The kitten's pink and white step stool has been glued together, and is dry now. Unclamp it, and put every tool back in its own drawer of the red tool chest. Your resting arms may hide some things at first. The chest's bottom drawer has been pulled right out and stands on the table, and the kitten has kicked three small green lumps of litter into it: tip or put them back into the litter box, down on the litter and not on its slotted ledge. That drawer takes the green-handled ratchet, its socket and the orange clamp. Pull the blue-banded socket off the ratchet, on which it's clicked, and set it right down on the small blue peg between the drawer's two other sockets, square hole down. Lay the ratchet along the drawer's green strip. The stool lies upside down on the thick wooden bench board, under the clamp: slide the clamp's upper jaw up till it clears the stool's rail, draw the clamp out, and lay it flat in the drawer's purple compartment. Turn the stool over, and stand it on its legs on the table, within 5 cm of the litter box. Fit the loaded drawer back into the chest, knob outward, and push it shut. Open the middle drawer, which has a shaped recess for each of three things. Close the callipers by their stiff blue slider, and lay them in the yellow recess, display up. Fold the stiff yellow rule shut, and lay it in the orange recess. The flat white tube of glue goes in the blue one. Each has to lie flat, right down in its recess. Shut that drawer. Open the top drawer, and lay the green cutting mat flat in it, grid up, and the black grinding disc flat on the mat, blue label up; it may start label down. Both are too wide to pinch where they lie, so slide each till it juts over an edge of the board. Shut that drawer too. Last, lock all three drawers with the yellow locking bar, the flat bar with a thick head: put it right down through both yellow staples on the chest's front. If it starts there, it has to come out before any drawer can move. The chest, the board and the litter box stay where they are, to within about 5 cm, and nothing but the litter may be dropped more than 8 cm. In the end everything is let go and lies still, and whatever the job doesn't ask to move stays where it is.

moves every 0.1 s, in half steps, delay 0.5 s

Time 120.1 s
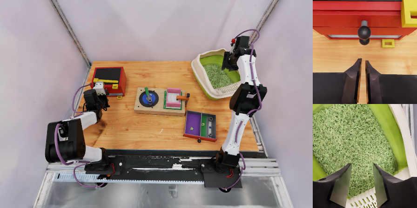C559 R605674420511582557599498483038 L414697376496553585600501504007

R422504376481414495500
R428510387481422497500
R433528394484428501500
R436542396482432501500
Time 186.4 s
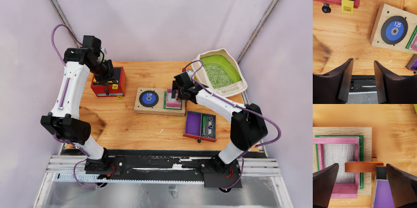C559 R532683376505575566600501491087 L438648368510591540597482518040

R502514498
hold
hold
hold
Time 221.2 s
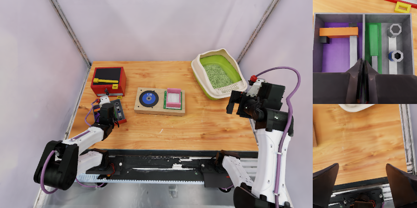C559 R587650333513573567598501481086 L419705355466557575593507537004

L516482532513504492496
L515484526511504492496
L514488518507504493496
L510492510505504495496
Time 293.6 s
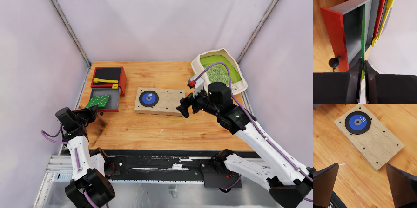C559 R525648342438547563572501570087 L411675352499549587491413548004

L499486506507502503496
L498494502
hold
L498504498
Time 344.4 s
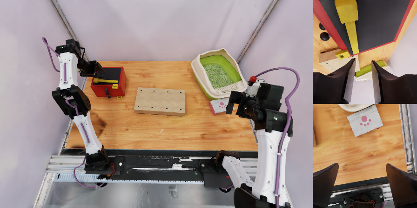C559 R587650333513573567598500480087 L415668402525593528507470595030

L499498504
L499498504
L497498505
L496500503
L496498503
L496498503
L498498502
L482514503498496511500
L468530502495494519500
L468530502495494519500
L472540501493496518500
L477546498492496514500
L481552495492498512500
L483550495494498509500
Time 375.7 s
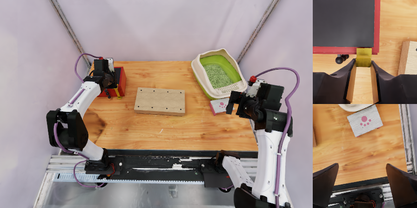C559 R587650333513573567598500480087 L430676389495572569600502504026

L498518498
L500516498
L500514498
L498516498
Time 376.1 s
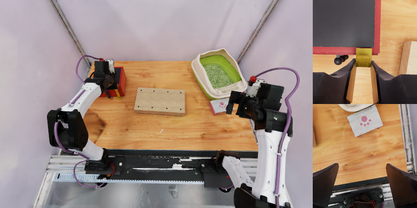C559 R587650333513573567598500480087 L430678389495571570600502504026

L500516498
L500514498
L500514498
L498514498
L500514498
L500512498
L500512498
L500512498
L500500500500500500490
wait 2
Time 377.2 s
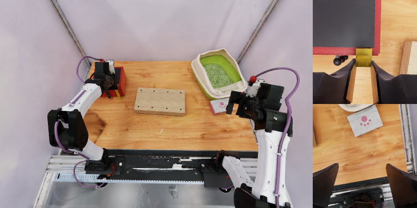C559 R587650333513573567598500480087 L430678389495571570600502504026

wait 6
L500500500500500500521
L500500500500500500521
L500500500500500500519
L500492500
L500484502
L500484502
L500484502
L501462484
L502442465
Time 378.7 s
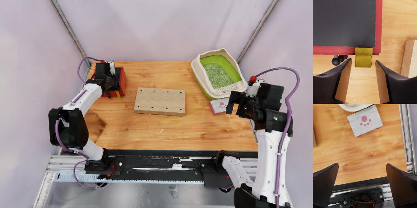C559 R587650333513573567598500480087 L430680388495573569600502504046

L494432446508496500500
L488434435511492502500
L487464450504490501514
L489494465498492500514
L484514470498486500517
L475522462504480501508
L473516462508480500515
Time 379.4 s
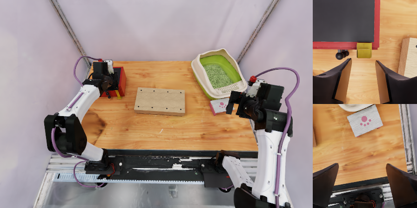C559 R587650333513573567598500480087 L429671384495568573600502505046

L478494478514482499511
L480482493518482499518
L478488492518482499512
L465496474522474500508
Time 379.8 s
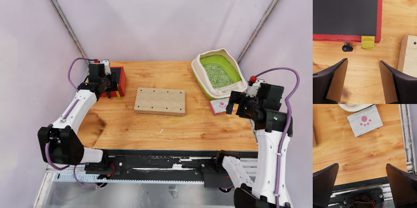C559 R587650333513573567598500480087 L427671378491568573600504509065

L456496461529468501500
L463490474524472500500
L474482493520480498500
L486480511514488497500
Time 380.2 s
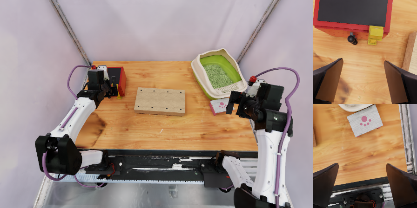C559 R587650333513573567598500480087 L424672374486564575599504515086

L490490510508492499500
L491496508506492499500
L493498505504494497500
L495500505502494498500
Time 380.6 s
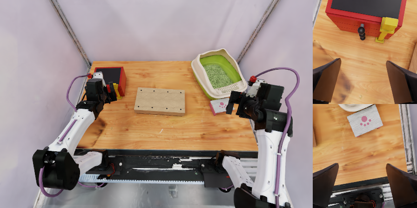C559 R587650333513573567598500480087 L420672368477557579597504525086

L496502503
hold
hold
hold
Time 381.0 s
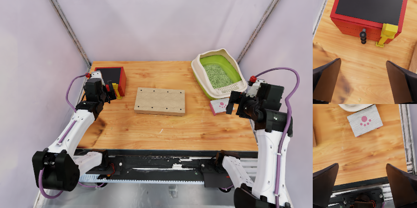C559 R587650333513573567598500480087 L420671369476555580596503528086

hold
hold
hold
hold
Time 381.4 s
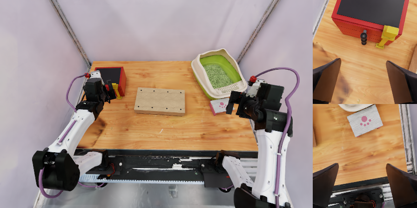C559 R587650333513573567598500480087 L419671369475555580596502529086

hold
hold
hold
hold
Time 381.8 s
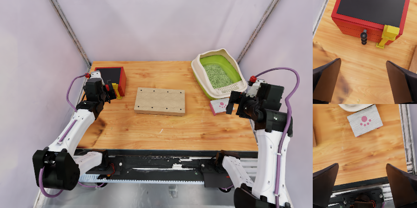C559 R587650333513573567598500480087 L419672369475555579596502529086

hold
hold
hold
hold
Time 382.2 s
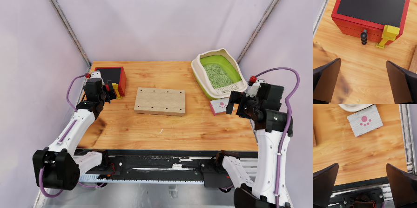C559 R587650333513573567598500480087 L419672369475555579596502529086

hold
hold
hold
hold
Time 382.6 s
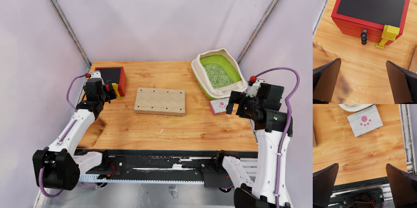C559 R587650333513573567598500480087 L419672369475555579596502529086

done
